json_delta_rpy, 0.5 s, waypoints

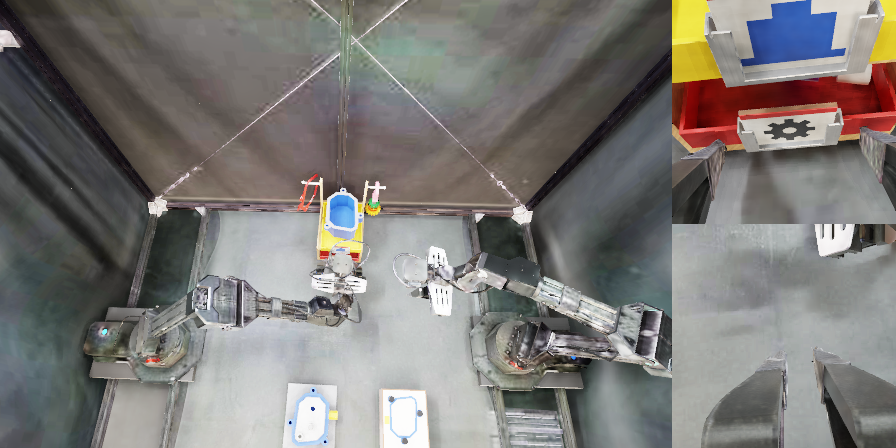R 102 -169 227, 1 52 -85, 100 0 1, 12. L 239 -1 38, 85 -3 -52, -5 -100 -3, 73. Camera -167 16 1135, 44 0 -90, 2 -100 1

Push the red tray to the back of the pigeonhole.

{"right": {"position": {"x": 0.0, "y": -0.2, "z": 0.1}, "grip": 0.15}, "left": {"position": {"x": 4.4, "y": 1.2, "z": -0.7}, "rotation": {"roll": 0.2, "pitch": -0.3, "yaw": 0.3}}}
